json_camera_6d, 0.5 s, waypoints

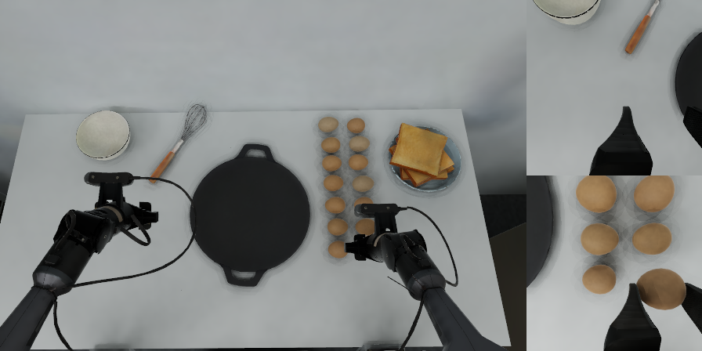R 243 159 918, 1 16 99, 100 -1 -1, 47. L -277 75 869, 2 -5 100, 100 2 -2, 59. Camera 985, -1 -36 -93
{"right": {"position": [0.243, 0.159, 0.918], "rotation": [-0.007, -0.987, 0.158, 1.000, -0.009, -0.013], "gripper": 0.047}, "left": {"position": [-0.277, 0.075, 0.869], "rotation": [0.020, -0.999, -0.050, 1.000, 0.021, -0.022], "gripper": 0.059}}

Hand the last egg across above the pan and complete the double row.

{"right": {"position": [0.244, 0.178, 0.958], "rotation": [-0.007, -0.987, 0.158, 1.000, -0.010, -0.015], "gripper": 0.044}, "left": {"position": [-0.277, 0.075, 0.869], "rotation": [0.021, -0.999, -0.050, 1.000, 0.022, -0.018], "gripper": 0.059}}
